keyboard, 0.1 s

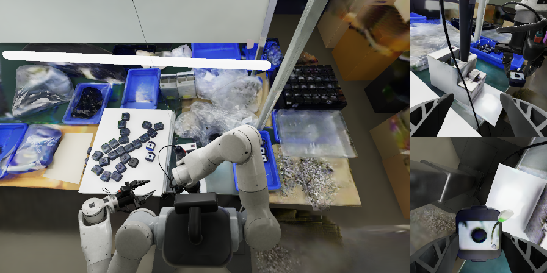R -56 1050 205, 11 99 -13, -38 16 91, 44. L -281 974 210, 80 37 47, 56 -17 -81, 58. Camera 1197, -1 89 45, 100 1 0

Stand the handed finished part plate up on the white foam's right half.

R> x13 L> d23 f23 s5 e1
